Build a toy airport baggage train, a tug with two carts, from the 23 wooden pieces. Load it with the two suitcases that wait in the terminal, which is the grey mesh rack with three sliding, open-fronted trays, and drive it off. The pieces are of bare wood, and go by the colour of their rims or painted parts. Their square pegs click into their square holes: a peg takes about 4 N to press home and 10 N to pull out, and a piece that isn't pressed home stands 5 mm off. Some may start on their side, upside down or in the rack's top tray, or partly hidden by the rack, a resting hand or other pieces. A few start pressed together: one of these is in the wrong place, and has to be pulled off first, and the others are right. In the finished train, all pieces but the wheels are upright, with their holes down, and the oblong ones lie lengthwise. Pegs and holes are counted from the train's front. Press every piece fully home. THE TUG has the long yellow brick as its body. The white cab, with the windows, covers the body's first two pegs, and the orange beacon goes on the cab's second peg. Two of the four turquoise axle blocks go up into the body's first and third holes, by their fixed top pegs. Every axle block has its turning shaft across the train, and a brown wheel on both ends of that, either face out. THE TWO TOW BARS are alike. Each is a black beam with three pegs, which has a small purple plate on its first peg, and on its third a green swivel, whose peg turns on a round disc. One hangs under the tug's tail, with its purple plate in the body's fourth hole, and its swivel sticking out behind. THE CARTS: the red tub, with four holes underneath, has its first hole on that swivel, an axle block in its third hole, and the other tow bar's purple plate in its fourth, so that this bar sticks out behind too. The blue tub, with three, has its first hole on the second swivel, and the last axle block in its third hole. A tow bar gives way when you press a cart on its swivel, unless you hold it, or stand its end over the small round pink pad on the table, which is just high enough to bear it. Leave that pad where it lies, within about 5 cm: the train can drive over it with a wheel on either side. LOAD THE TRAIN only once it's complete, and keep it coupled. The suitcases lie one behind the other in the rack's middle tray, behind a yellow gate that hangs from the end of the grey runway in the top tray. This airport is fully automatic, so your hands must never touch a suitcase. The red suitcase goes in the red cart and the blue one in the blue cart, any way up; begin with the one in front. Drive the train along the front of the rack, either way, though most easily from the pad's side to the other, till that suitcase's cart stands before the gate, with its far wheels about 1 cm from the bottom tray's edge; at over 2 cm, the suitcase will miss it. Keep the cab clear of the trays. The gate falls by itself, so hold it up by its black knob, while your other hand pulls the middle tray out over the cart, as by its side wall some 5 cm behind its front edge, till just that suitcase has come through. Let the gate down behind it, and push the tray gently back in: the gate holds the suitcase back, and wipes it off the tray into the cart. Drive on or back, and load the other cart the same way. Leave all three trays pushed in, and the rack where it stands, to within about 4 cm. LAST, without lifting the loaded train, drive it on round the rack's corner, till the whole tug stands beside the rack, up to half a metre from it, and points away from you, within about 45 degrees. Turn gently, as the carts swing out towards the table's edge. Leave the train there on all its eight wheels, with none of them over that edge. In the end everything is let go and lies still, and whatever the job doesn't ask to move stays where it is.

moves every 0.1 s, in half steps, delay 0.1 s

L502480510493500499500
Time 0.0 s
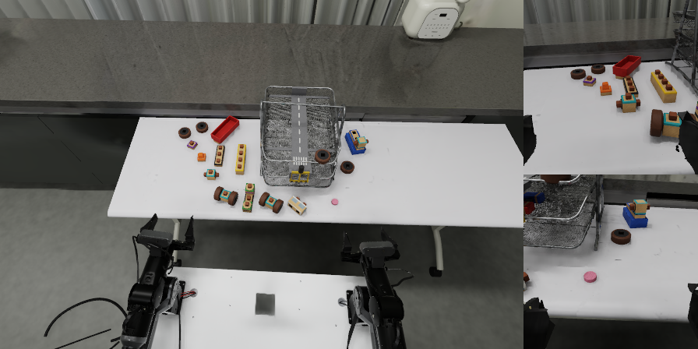C558 R572702325501528596600493502100 L432693333511515598599507488100

L502460521486500500500
L507430548479500499500
L510402570479498499500
L522412584479502496500
L532430586479506493500
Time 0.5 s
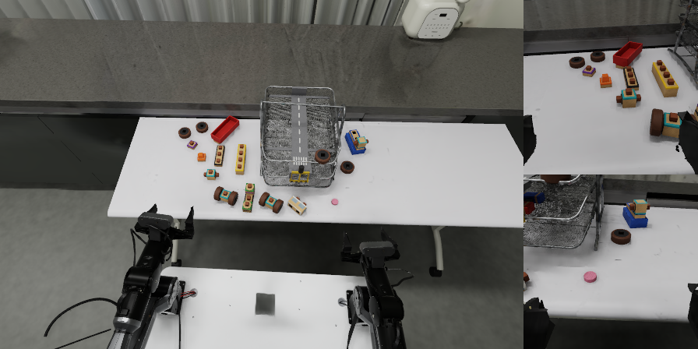C558 R572702325501528596600493502100 L433687340510531595599506487100

L527454562486506495500
L541472553481508491500
L558488550473510488500
L572498552469510487500
L578502552469508489500
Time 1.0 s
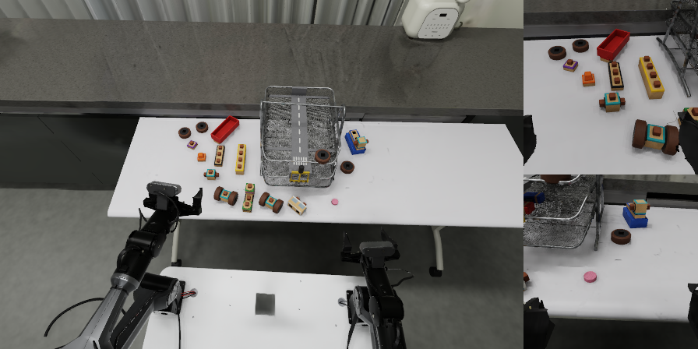C558 R572702325501528596600493502100 L442683353518549585598498481100

L558498541479506493500
L559500537480504495460
L566504538479504496460
L567502537479504496460
L569506535482502499477
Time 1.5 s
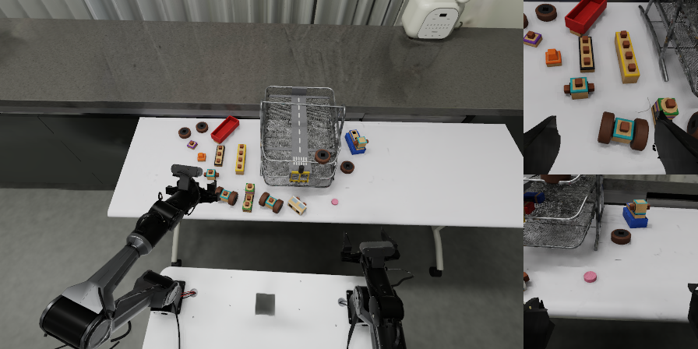C558 R572702325501528596600493502100 L454689360522564574597491479059

L572510532482502502490
L569508529483500500500
L569510527486498503500
L568512524487498505500
L564510520489498503500
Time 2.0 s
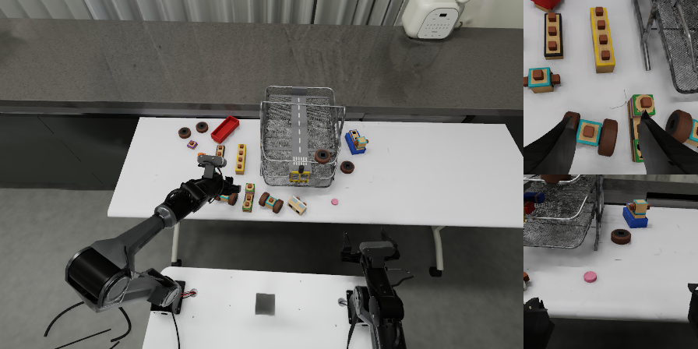C558 R572702325501528596600493502100 L469696365522575563597489478044

L561508517492496506500
L556504514494496506500
L547500512494496506500
L536492509497496506500
L521484507
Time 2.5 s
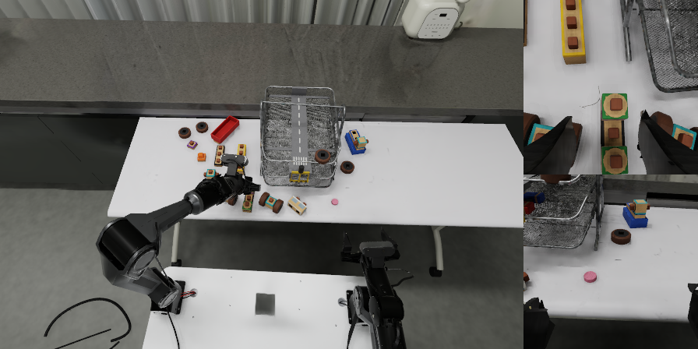C558 R571702325501528596600493502100 L481704368519581555598491480044

L517480505
L514476505504496504500
L513476504504496504500
L510474504504496504500
L507472504504496504500
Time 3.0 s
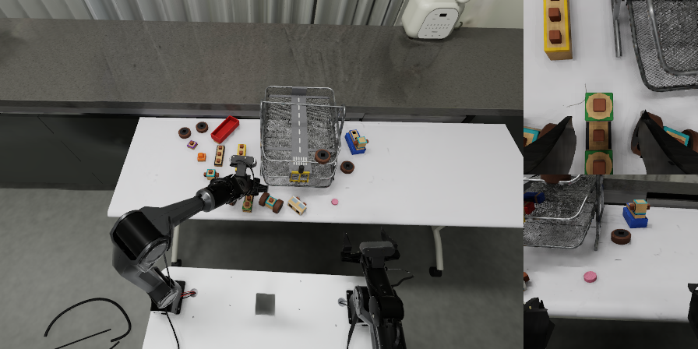C558 R571702325501528596600493502100 L486708368517583553598492481044

L507472504504496504500
L507472504504498504500
L504468504504498504500
L499464504506498503500
L494462503506496503500
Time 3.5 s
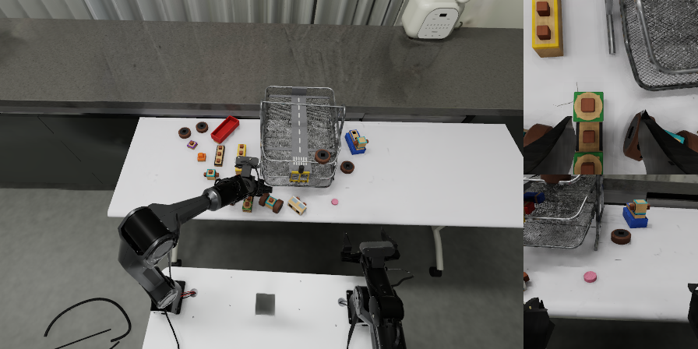C558 R571702325501528596600493502100 L489710369516584552598493481044

L492462503506496503500
L492462503507498501500
L492460503507498501500
L492460503507498501500
L492460503507498501500
L492460503507498501500
L492460503507498501500
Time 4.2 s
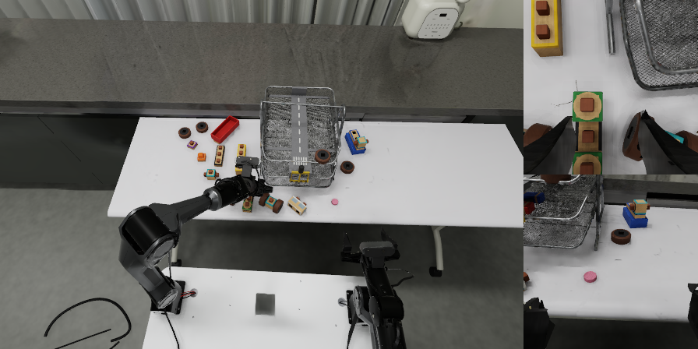C558 R571702325501528596600493502100 L489710369515584552598494482044

L494462503507498501500
L497470503
L499484501
L499490501
L499492501
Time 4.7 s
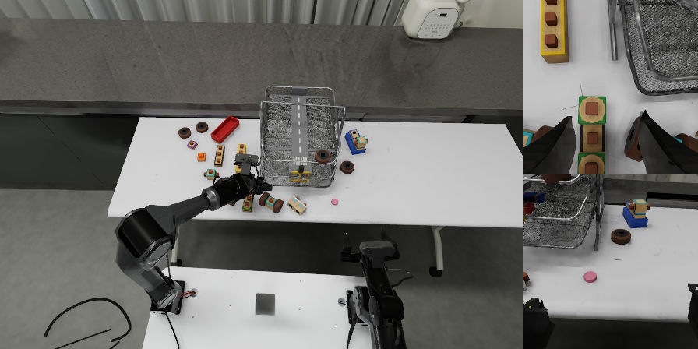C558 R571702325501528596600493502100 L489706369514583554598495482043

L500492500
L500492500
L500492500
L499492501
L499492501
L499492501
L499492501
L499492501
L500492500
L500492500
L500494500
L500496500
L500496500
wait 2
L494512503499498501500
L489528506496496504500
L485548510493496507500
L482566510490496510500
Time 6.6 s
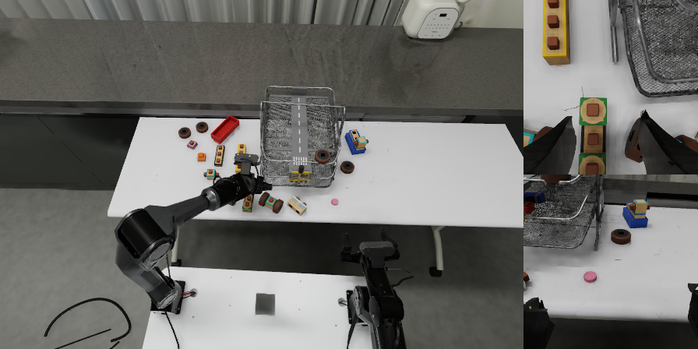C558 R571702325500528596600493502100 L488706369513583555598495483043

L483560509492496509500
L488556510493498507500
L490550510494498506500
L490548510496498504500
L492544509494498503500
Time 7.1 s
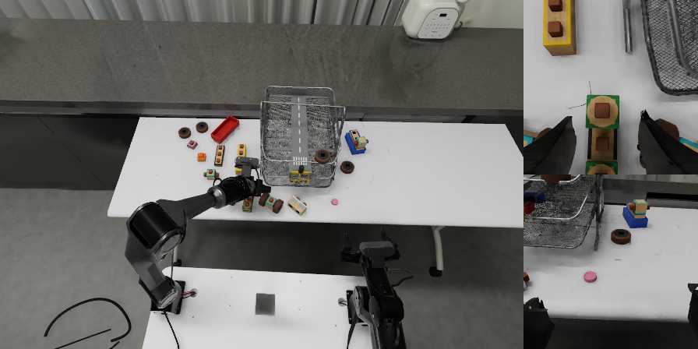C558 R571702325500528596600493502100 L486715371508585552599500485043

L492534506
L492530506
L494528506
L496530507
L495530509
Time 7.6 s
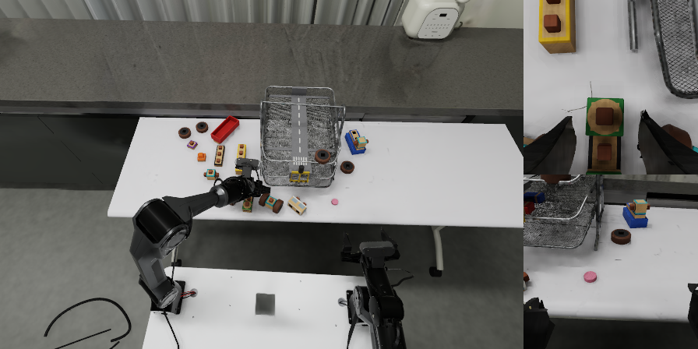C558 R571702325500528596600493502100 L486719372508586551599500485043

L496528510
L496524507
L496518504
L494512503
L494510503
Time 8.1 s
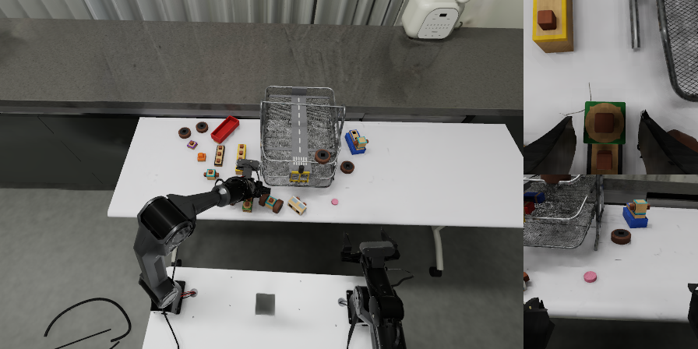C558 R571702325500528596600493502100 L486722373507586550599501485043

L496510502
L496510502
L496510502
L496510502
L496510502
L496510502
L496510502
L497506500
L499504499
L499504499
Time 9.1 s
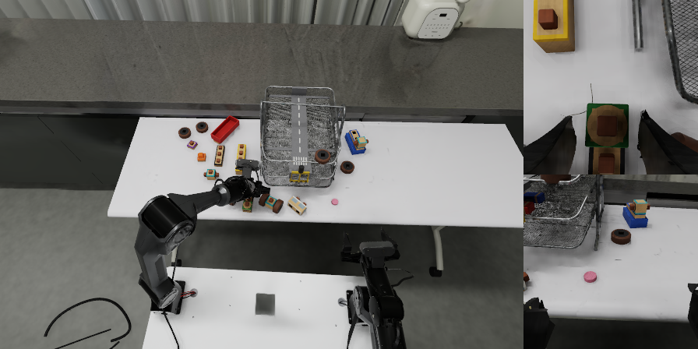C558 R571702325500528596600493502100 L486723374507586550599500485043

hold
hold
L499502499
L499504499
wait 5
L497502500
L494504500
L496504502
L497504500
L499502499500500503474
L499502499501500501474
L499502499500500500487
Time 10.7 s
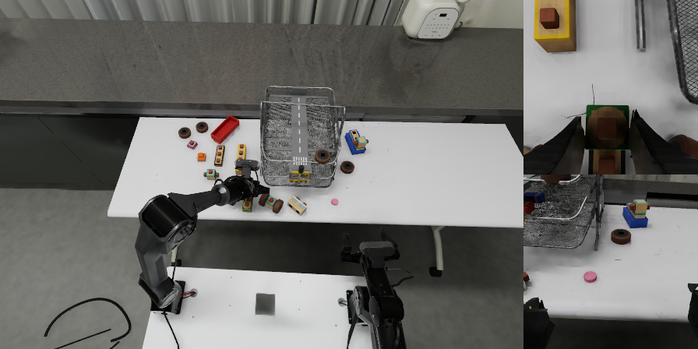C558 R571702325500528596600493502100 L485723374507586550599500486031

L499502499499500501488
L500502497499502501488
L500502497499502501488
hold
hold
hold
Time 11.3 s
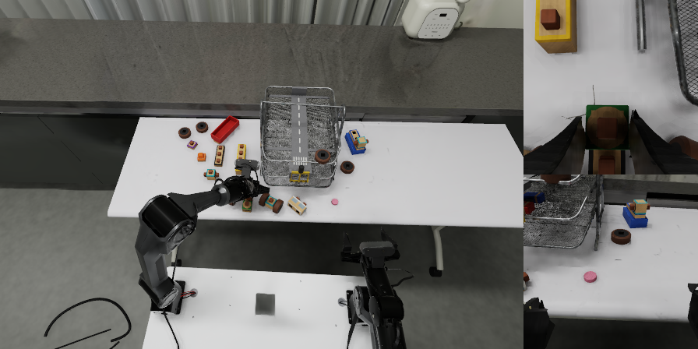C558 R571702325500528596600493502100 L485723375507586550599500486030

hold
hold
hold
hold
hold
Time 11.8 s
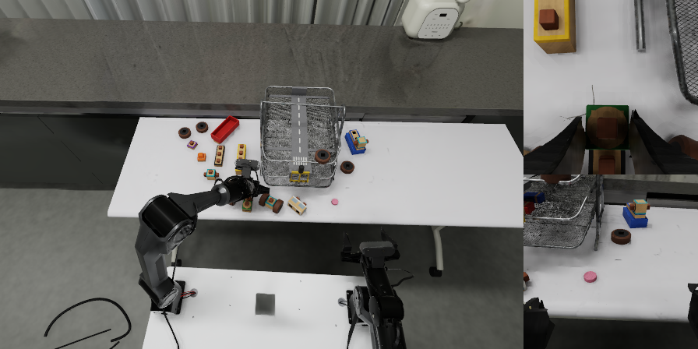C558 R571702325500528596600493502100 L485723374507586550599500485030

hold
L499486499
R500500500 L499472499
L497452497501498499490
L497432500504496496490
L497414509509492481490
L495406511512488470490
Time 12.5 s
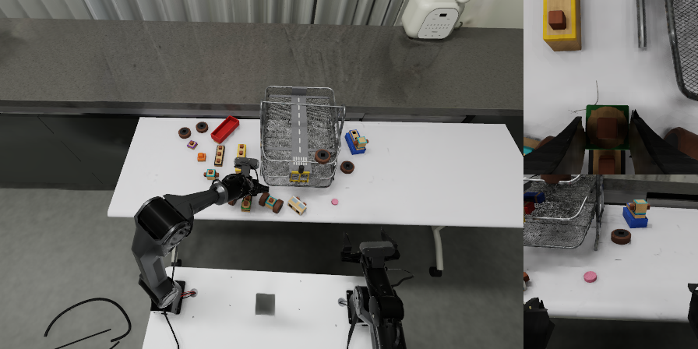C558 R571702325500528596600493502100 L485719373507587549599500486030

L489404514515484461490
L486404514516482457490
L488402516522482454490
L488400516523482453490
L486396514524482451490
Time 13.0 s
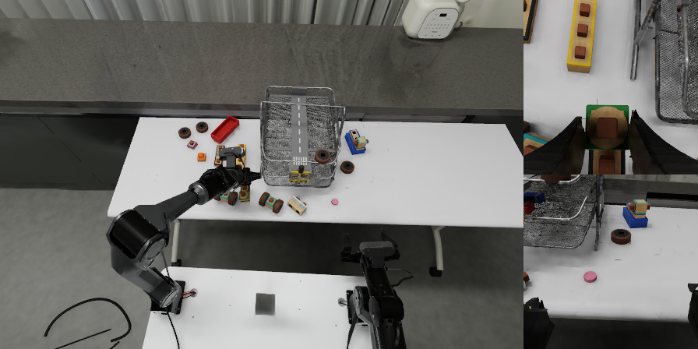C558 R571702325500528596600493502100 L480703375519580556598479498030

L483394515526482450490
L482394513527482451490
L480392512529482453490
L490416513523488464490
L489414512525488463490
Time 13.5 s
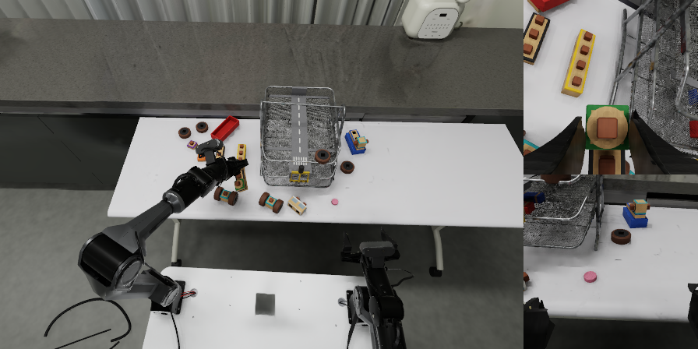C558 R571702325500528596600493502100 L474687375529567568589454507030

L483408509529488461490
L488418510526490467490
L485410510529490467490
L479404508532488464490
L482414508530490468490
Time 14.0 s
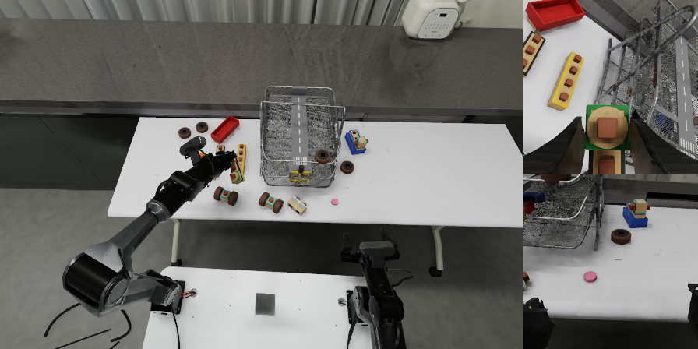C558 R571702325500528596600493502100 L468675374533553578577437510030

L478408506532488467490
L472402504534486464490
L476412505530488468490
L472406501533488465490
L465402497534486464490
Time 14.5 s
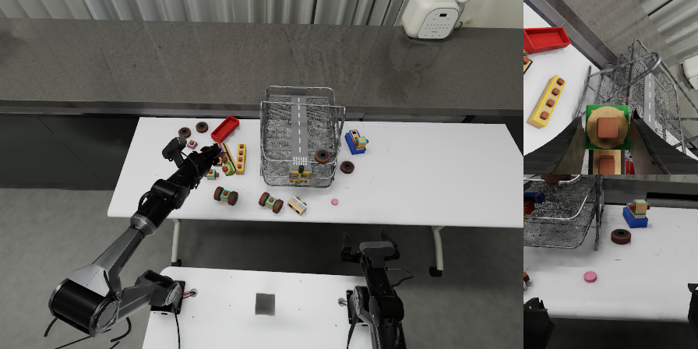C558 R571702325500528596600493502100 L463664373533540586566425509030

L470412499533488468490
L473402505530488465490
L476392508530486460490
L482406510526490467490
L493392519525492463490
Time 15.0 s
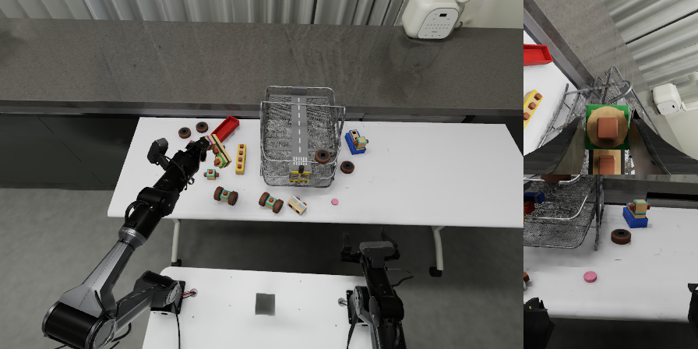C558 R571702325500528596600493502100 L457653370531525592551414506030

L499382524522492457490
L499396524517494461490
R502476510496500502500 L501398525515496459490
R505452521490502502500 L504396528512496453490
R505420549489502503500 L506382528511498447490
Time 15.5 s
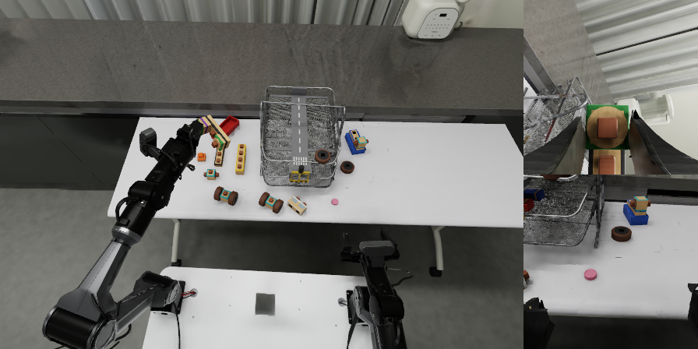C558 R571702325500531595600494502100 L457637372533513594530405502030

R509398572489504503500 L505376524511500445490
R505400585490504507500 L503374520511502445490
R503410586489504512500 L505376515511504445490
R497418567489508526500 L505376513511506445490
R491420547490510537500 L503376508511508445490
